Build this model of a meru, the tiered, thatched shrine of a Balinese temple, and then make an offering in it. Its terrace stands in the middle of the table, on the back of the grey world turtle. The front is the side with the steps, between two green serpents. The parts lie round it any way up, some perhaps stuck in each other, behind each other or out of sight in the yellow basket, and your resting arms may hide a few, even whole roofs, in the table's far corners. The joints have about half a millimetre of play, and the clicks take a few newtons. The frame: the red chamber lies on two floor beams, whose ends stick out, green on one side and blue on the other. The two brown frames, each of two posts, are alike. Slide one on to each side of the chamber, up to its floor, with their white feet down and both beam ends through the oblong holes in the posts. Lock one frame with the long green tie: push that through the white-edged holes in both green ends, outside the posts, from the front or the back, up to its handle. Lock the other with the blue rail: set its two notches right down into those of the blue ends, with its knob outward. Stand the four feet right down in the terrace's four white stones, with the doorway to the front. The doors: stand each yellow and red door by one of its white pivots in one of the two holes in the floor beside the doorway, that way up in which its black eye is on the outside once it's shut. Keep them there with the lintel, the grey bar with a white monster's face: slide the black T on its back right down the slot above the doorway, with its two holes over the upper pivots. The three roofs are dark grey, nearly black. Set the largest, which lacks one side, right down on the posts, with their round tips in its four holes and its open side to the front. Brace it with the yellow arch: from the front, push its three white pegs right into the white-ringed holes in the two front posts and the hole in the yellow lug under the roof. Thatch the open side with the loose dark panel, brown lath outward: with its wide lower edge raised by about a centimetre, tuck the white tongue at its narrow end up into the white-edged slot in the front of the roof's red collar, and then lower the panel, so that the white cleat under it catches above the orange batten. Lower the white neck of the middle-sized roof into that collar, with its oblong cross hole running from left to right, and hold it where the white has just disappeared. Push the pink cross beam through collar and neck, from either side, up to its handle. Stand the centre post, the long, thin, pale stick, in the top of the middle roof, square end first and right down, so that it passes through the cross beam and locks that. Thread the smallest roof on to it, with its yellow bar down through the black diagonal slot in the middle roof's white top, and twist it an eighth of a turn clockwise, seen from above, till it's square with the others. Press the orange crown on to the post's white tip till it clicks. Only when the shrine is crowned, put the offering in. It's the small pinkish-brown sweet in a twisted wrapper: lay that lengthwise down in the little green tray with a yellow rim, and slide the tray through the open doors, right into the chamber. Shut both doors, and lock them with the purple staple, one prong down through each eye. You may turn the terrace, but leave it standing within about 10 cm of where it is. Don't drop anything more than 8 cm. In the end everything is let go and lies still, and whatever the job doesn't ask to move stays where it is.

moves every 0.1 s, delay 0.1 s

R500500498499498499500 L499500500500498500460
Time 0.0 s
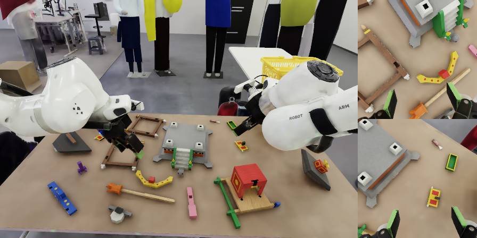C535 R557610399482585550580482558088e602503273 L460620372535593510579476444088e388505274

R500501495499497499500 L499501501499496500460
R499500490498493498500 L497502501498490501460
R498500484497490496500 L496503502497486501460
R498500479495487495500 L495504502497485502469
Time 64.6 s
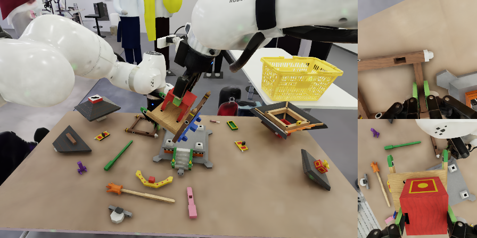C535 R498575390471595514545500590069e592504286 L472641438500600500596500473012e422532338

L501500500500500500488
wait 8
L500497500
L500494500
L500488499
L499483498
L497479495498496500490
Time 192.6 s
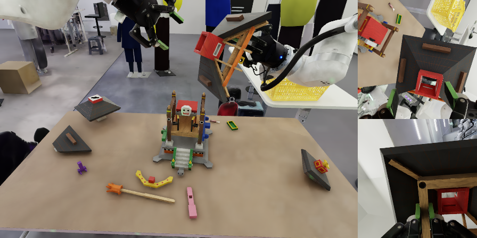C535 R533525402412454488458588476015e602507303 L496528398576561523546425549082e393504278

R494490497499500505490 L509494495508501499500
R499491500499501504490 L508492497510503500500
R498490498499501504490 L509491495510502499500
R498494498 L507493495507502499500
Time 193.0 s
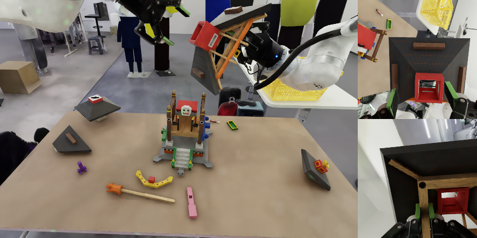C535 R530523401414449490453585475015e602507302 L499525396577558528547420537082e392504275

R500495500 L505495497506501499500
R501497501 L506495497506501499500
R501497501 L506495497506501499500
R501497501 L504496497504501499500
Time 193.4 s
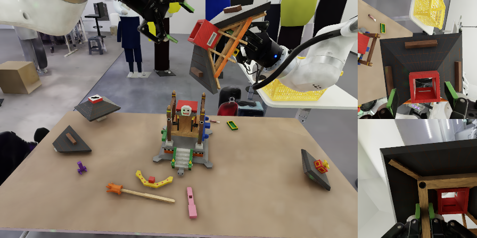C535 R530523401414449490453584475015e601507301 L501523395577555532547416529082e392504274

R501497501 L504496498504501499500
R501497500 L504496498504501500500
L503497498
L501498499
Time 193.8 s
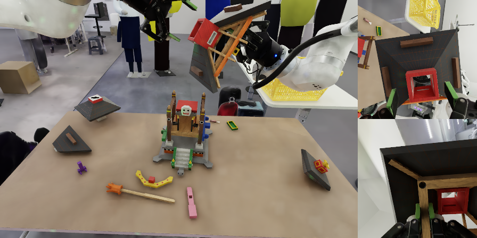C535 R530522401415449490452584475015e601507301 L503522395578553533547415524082e391505274

hold
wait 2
L504501501
L508503503
L512506505
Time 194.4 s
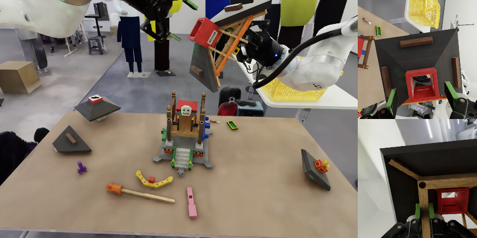C535 R530522401415449490452584475015e601507301 L504522395578553533547415524082e392504274

L513506506
L511505505
L508503504
L507502503
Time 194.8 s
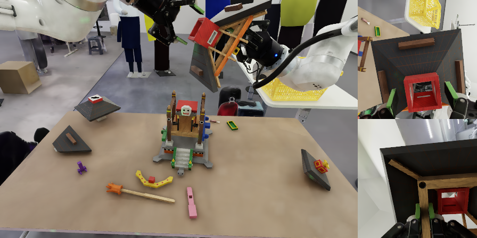C535 R530522401415449490452584475015e601507301 L508524397578553534547415525082e394504277

L507502502
L507503503
L506503503
L505502502
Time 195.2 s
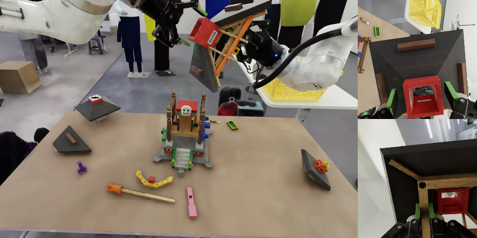C535 R530522401415449490452584475015e601507301 L510526398578553534547415525082e395504278

L505501501
L503501501
L502500501
L501499501501501499460
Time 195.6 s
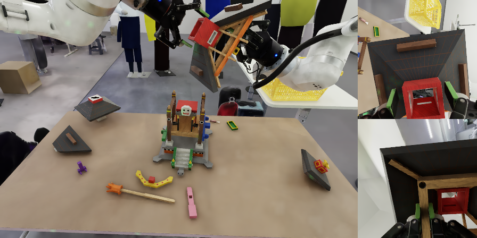C535 R530522401415449490452584475015e601507301 L511526398578553534547415525082e396504279

L501499501500501499460
L501500501500500499460
L501500500500500500460
L501500499500500500460
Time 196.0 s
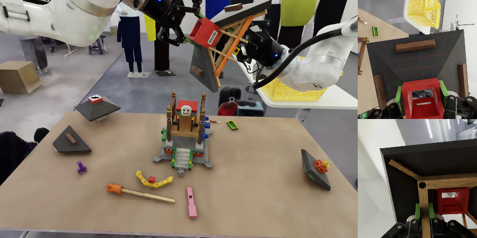C535 R530522401415449490452584475015e601507301 L511526398578553533547415524061e396504279

L500500500500500500460
L500500500500500500460
hold
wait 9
R500500500500500500514
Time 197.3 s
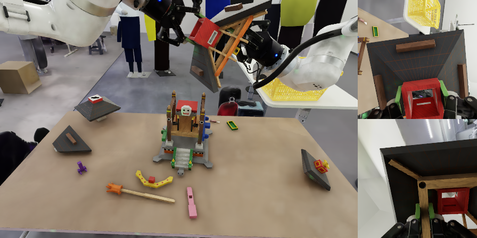C535 R531522401415449490452584475015e601507301 L511526398578553533547415524061e396504279

R500500500500500500508
R500500500500500500508
L500498500
hold
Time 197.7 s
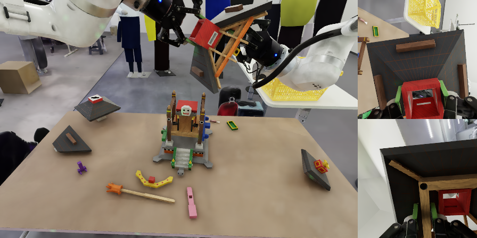C535 R530521401415448490452584475022e601507301 L511527398578553533547415524061e396504279

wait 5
R503502500
R506504500
R511506501
R513507501
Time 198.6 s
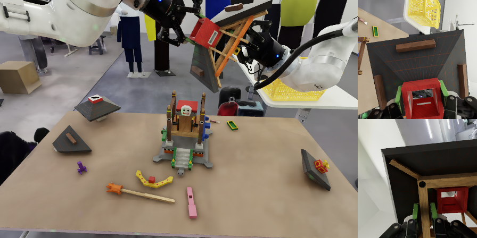C535 R533523401415449490452584475022e602507301 L511526398578553534547415524061e396504279

R512507501
R508505501
R505503501
R505503500
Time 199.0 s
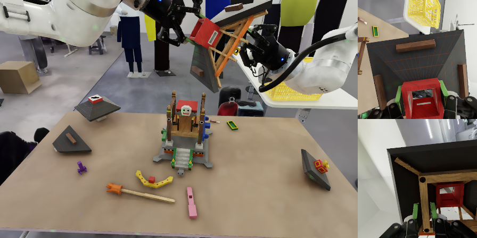C535 R536525402415449490452584475022e603507303 L511526398578553533547415524061e396504279

R506504500
R507505501
R506504501
R504502501
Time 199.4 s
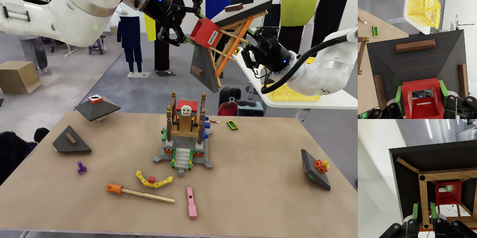C535 R539526402415449490452584475022e603508303 L511526398578553533547415524061e396504279

hold
hold
hold
L497501501501501502490
L495502501501502503490
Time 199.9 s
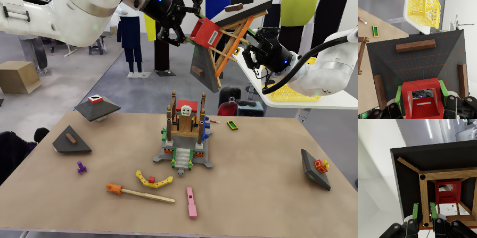C535 R539527402415449490452584475022e603508304 L511526398578553534547415523061e396504279

L489504503501503508490
L486505504502504511490
L482508509502504514490
L482512512503505516490
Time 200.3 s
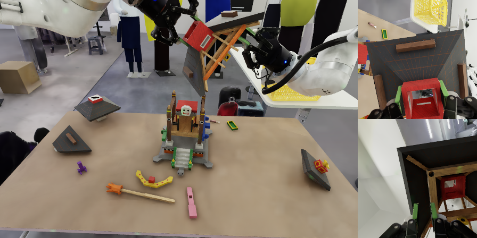C535 R539527402415449490452584475022e603508304 L505529399572562531560422518061e397504280

L485515514503505517490
L487513514502505516490
L492515514501506516490
L494516515501506516490
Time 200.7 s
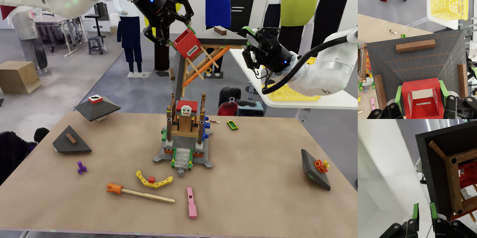C535 R539527402415449490452584475022e603508304 L500535404558577528578438509061e400504286

L499518513501506516490
L501519510501505516490
L503520508500505517490
L503520508500505517490
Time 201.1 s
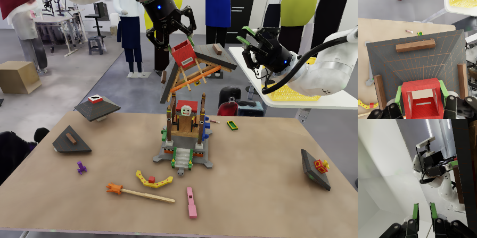C535 R539527402415449490452584475022e603508304 L500544408541588525590457501061e406506294

L505522507500505516490
L505522507501504516490
L505522507501504516490
L505519507502503514490
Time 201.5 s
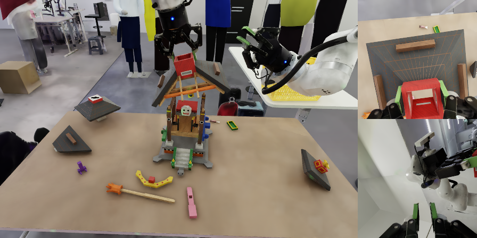C535 R539527402415449490452584475022e603508304 L502553410522595522597479493061e413508302

L504516507502502511490
L501508505501501507490
L501506504501501506490
L501506505501501505490
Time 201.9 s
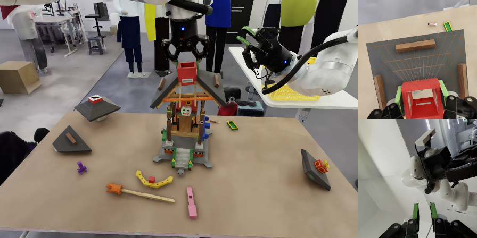C535 R539527402415449490452584475022e603508304 L504558412513596523599489490061e418511307

L502509504501501506490
L502508504501501505490
L501505504501501505490
L500503502501500503490
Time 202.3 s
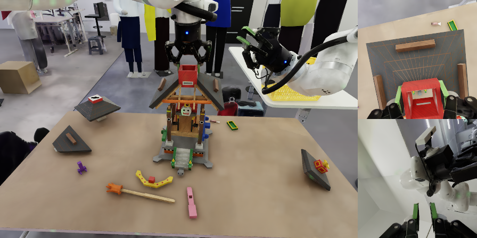C535 R539527402415449490452584475022e603508304 L505561413507597524599495488061e420512309

L500504503501500504490
L500505503501501504490
L501505503501501503490
L500502503
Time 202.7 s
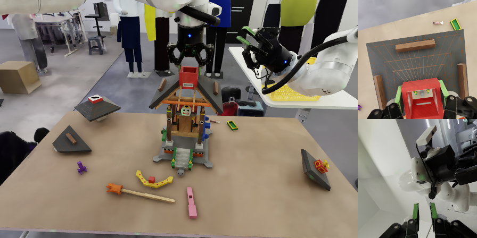C535 R539527402415449490452584475023e603508304 L506563413504597524599499487061e421513310

L498499503
L498500502
L498500501
hold
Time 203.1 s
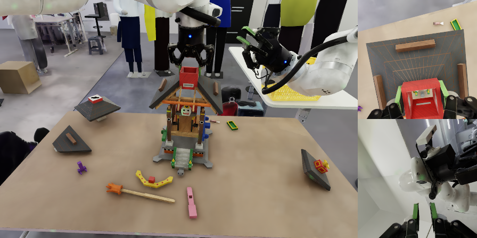C535 R539527402415449490452584475023e603508304 L506563414504597525599499487061e422513310

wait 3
L500501501
L500502501
L500505501
L500506500500499501490
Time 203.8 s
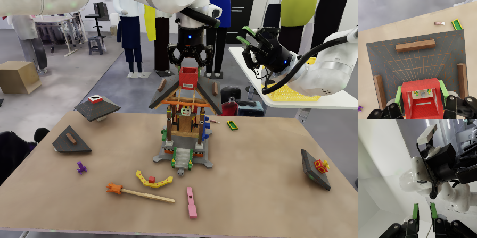C535 R539527402415449490452584475023e603508304 L505564414503597525599500487061e422513310

L500507501
L500506501
L500505501
L500504500
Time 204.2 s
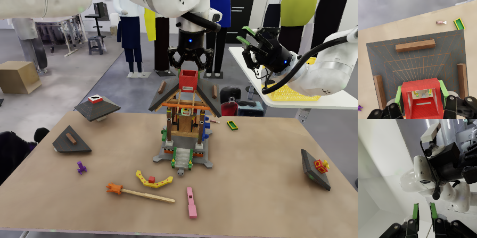C535 R539527402415449490452584475023e603508304 L505566414502597525599501488061e422514311

L500503499
L500503499
L500504500
L500504500
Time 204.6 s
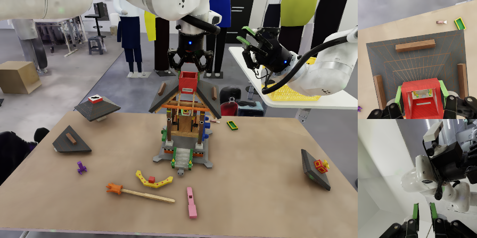C535 R539527402415449490452584475023e603508304 L505568414502597525599501488061e422513310

L500505500
L500505500
L499503500
L499502500
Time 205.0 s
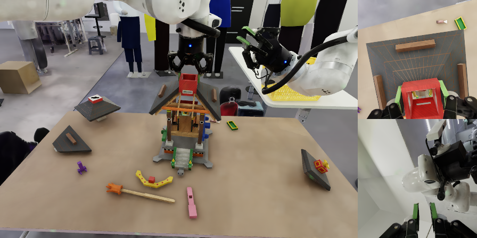C535 R539527402415449490452584475023e603508304 L505569414502597525599501488061e422513310

hold
hold
hold
hold
L500501500500500500521
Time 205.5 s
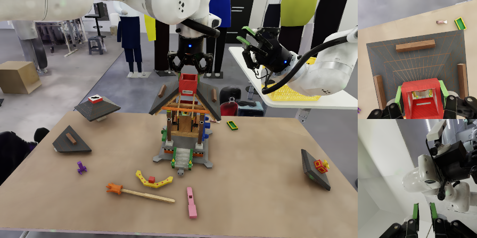C535 R539527402415449490452584475023e603508304 L505569414503597525599501488061e422513310

L500501500500500500521
L500501500500500500521
L500500500500500500514
L500499500500500500505
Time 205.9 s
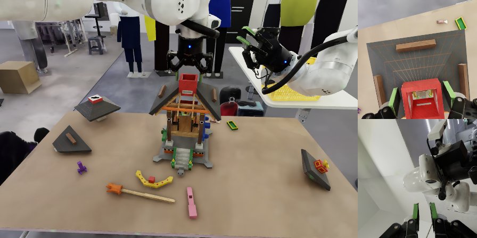C535 R539527402415449490452584475023e603508304 L505570414502597525599501488082e421513310

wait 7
L501498500
L501496499
L500490498
L499486497
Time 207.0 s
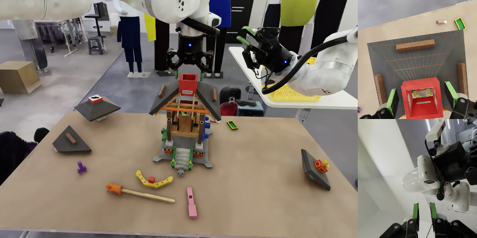C535 R539527402415449490452584475023e603508304 L505568414502597525599501488082e421513310

L499483495
L500482494
L500486496
L500490497
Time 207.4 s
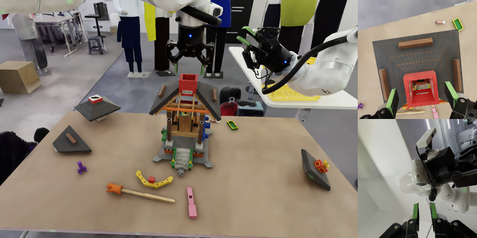C535 R539527402415449490452584475023e603508304 L505562412502597525599501488082e421513309

L500497499
hold
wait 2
L499498495500498500500
L498496491499496499500
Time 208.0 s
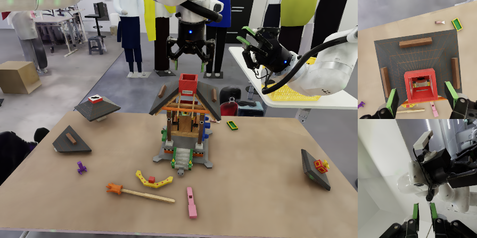C535 R539527402415449490452584475023e603508304 L505560412502597525599501488082e421512309

L493494478498492498460
L488494470496489497460
L485500465496487496460
L485505466496487496461
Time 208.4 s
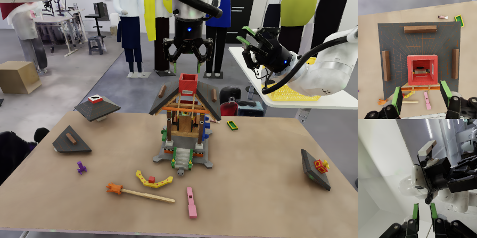C535 R539527402415449490452584475023e603508304 L501557401502598521600497504060e417509303

L491507480497492497470
L492511483497492497480
L489516480496488497490
L489516479497491498500
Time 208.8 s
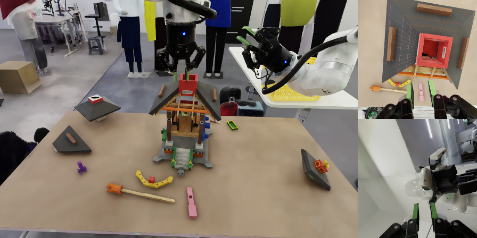C535 R539527402415449490452584475023e603508304 L497562392503599515598494520030e411507296

L489515481497491497500
L489521481496488497500
L491520485497491497500
L492518485498492497500
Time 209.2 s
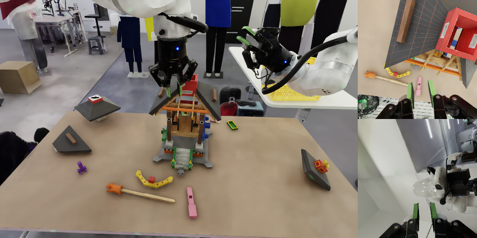C535 R539527402415449490452584475023e603508304 L492570384504599511594492533030e406505290

L490521483497489497500
L492520487498492498500
L492520488498492498500
L491522484497488498500
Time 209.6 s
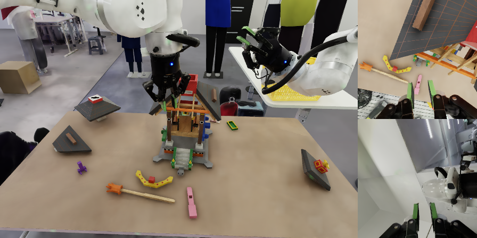C535 R539527402415449490452584475023e603508304 L489577379506599508589491546030e402504286

L492521486497491498500
L493520488499492498500
L492522486498488498500
L490532483497486498500
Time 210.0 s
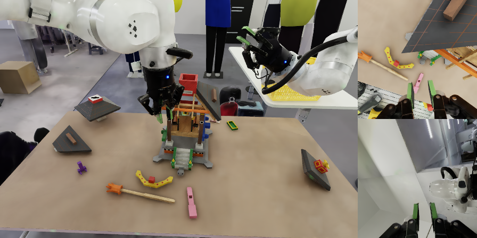C535 R539527402415449490452584475023e603508304 L485586373506600505580492560030e400504282

L490532483497486497500
L493519490498491498500
L494520490498491498500
L494524488497487498500
